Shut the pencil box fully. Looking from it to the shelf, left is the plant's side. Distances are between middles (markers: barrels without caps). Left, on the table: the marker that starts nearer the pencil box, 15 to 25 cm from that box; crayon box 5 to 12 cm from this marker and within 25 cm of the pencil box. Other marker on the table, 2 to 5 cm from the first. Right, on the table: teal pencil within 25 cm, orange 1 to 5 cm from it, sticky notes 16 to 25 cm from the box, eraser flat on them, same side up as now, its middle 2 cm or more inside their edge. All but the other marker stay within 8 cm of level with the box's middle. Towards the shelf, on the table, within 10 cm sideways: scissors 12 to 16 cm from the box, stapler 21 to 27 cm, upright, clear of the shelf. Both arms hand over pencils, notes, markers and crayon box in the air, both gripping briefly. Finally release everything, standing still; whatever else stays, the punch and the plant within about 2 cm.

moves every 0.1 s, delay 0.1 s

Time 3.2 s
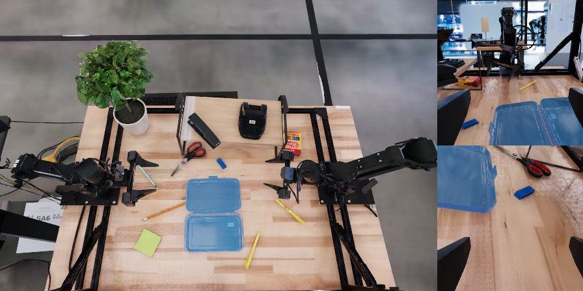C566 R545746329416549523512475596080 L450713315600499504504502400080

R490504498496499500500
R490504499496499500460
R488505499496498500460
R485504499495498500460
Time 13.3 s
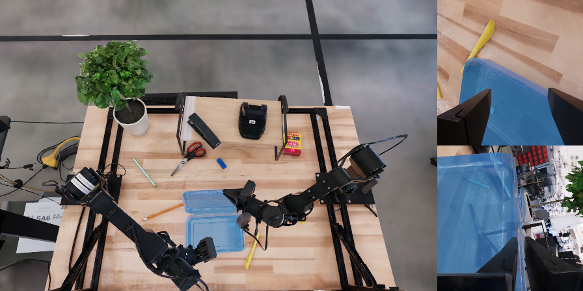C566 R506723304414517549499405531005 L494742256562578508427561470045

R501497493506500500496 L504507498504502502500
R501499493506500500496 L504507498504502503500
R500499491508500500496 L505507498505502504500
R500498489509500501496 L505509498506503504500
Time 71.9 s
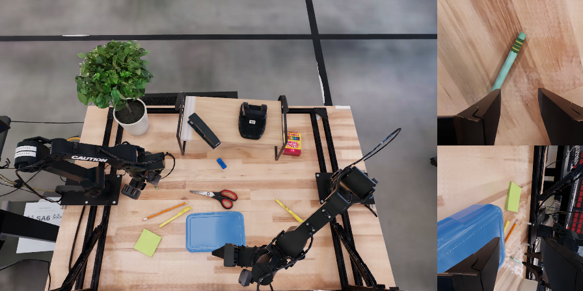C566 R500733256412546509454411499032 L431756326500600503460503409029

L493501512500509501500
L493500512500509501500
L493500512500509500500
L493500512500509500500
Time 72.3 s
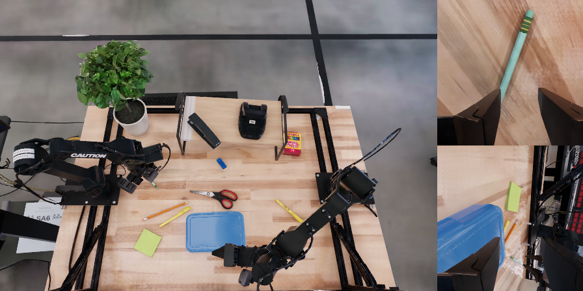C566 R500733256412546509454411499032 L428756331499600503448502414029

L494500511500508500500
L496500508500506500500
L496500507500505500500
L496500507500505501500
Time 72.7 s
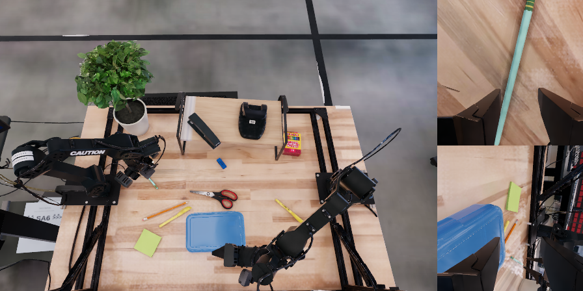C566 R500733256412546509454411499032 L426756335500600503440502420029

L495500507500505501500
L496500506500505500500
L497500506500505500500
L497500505500504500500
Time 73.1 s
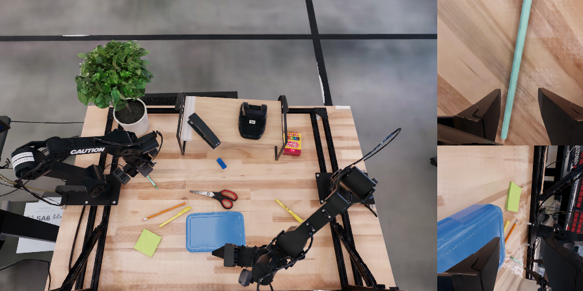C566 R500733256412546509454411499032 L424756338500600502435502424029

L498499505500503500500
L497500505500503500500
L498500504500503500500
L498500502
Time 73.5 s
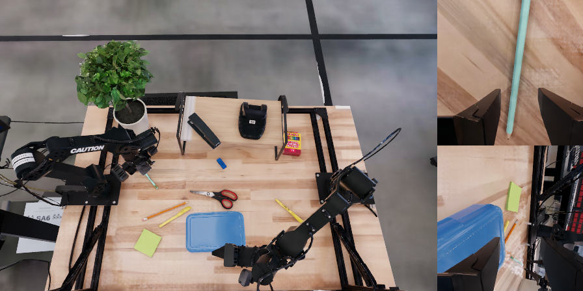C566 R500733256412546509454411499032 L423755340500600502431502427029

L498500502500502500500
L498500503500502500500
L499500504500503500500
L499500504
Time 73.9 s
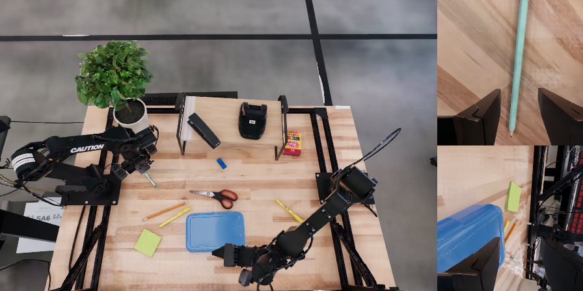C566 R500733256412546509454411499032 L423755341500600502429501429029

L498500503500502500500
L498500503500503500500
L498500502
L498500503501502500500
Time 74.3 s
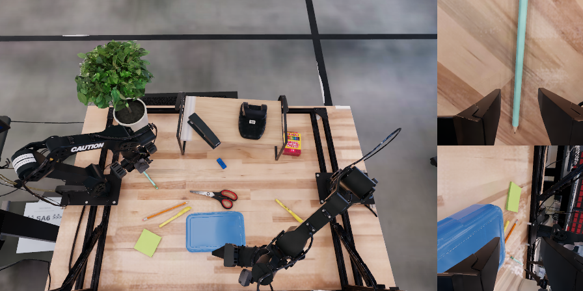C566 R500733256412546509454411499032 L422755342500600502427501432029

L498500503501503500500
L498500503
hold
hold
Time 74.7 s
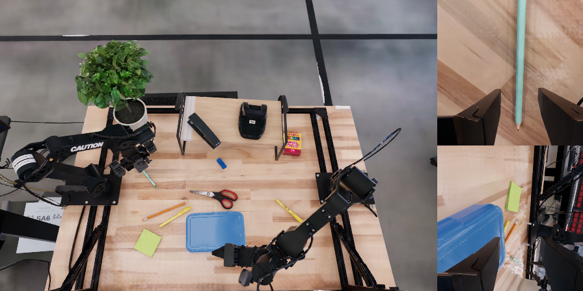C566 R500733256412546509454411499032 L422755343501600502425502434029

hold
hold
R499500501 L500502499
R499501504 L500504499
R500502509 L500509499
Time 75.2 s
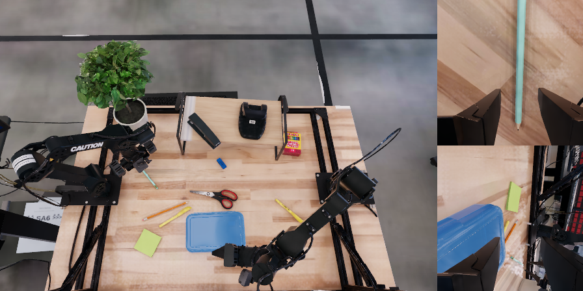C566 R500733256412546509454411499032 L422756343501600503425502434029

R501502514 L499513499499501501500
R501502515 L500514499
R501502515 L500514499
R501501512500499500500 L500512499
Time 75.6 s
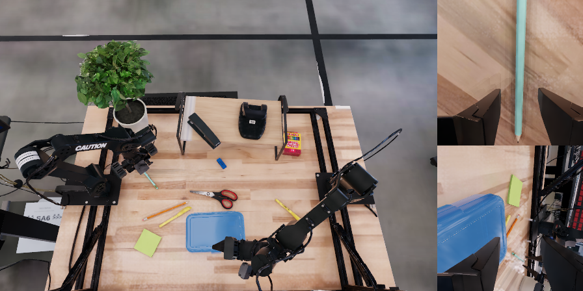C566 R500734261412546509454411500032 L422761343500600502425501434029

R501502512 L499508500
R500502513 L500506500
R501503515 L500504500
R500502516500499500500 L499503500
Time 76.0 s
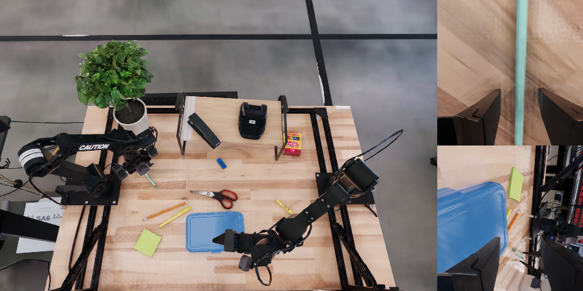C566 R501735266412546508454411499032 L422764343500600502425501434029

R501502514
R501501513 L499501499500500500470
R501501513499499501500 L500501499500500500470
R501502515 L499501499499500500482
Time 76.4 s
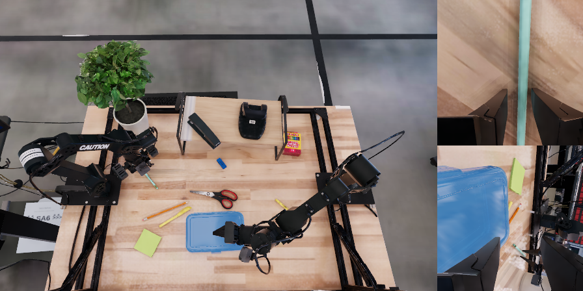C566 R501735272412546507454411499032 L422764343500600502425502434012

R501502515 L501498500500501499495
R501502514 L500497500500500500494
R501502515 L501497500500500500494
R501503514500499500500 L501498501
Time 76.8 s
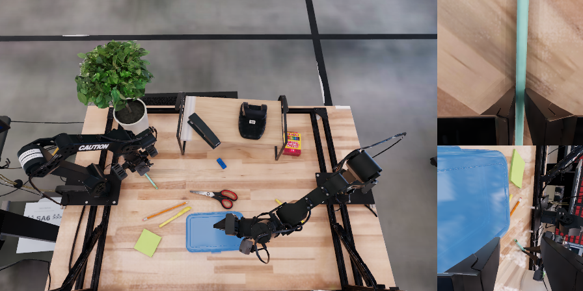C566 R501736278411546506454411500032 L421764343500600502425501434006

R501502514 L501496501
R501501514 L502493500501500499494
R501502513 L504492499501501498494
R500501511500499500500 L505494499
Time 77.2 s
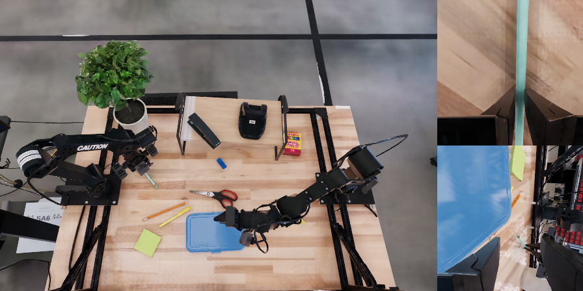C566 R501736283411546506454411500032 L422762342501600502424502435006

R501501512 L510494498502502496494
R501502514 L514495497503503494494
R501503514 L514495496502503494494
R501502515499499500500 L515495497502504494494
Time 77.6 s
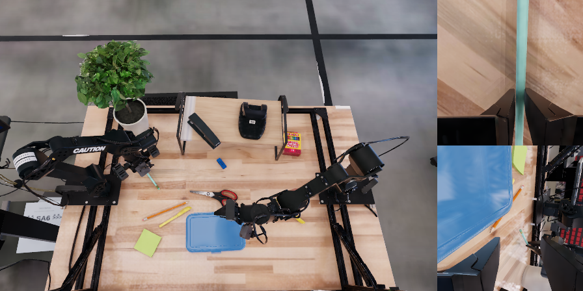C566 R502737288411546505454411499032 L425760341506600504422507437006

R501502515 L516495497502504494494
R501502513 L514496497502503495494
R500502513 L514495497502503494494
R500502513 L515495497502503494494
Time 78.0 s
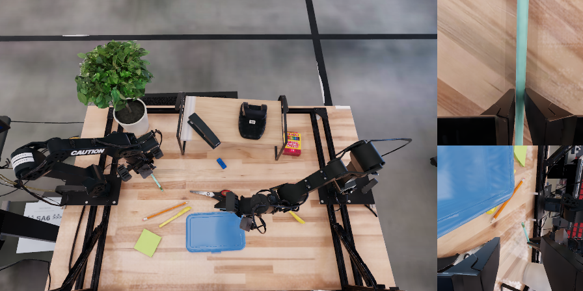C566 R502737294411546504454411500032 L431758340513599506420514441006

R500502514500499500500 L515496496502503494494
R500502515 L515496496502503494494
R501503514 L515496496502504494494
R500502514500499500500 L514496497502504494494
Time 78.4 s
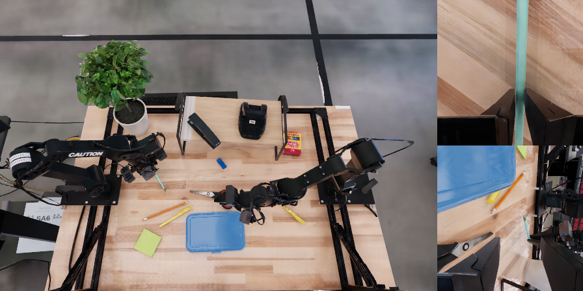C566 R502738300411546503454411500032 L436757338521597508419522445006

R500503513 L514496496502504494494
R500502512 L515496496502503494494
R500502512 L515496496502503494494
R500503512500499500500 L514496496502503494494
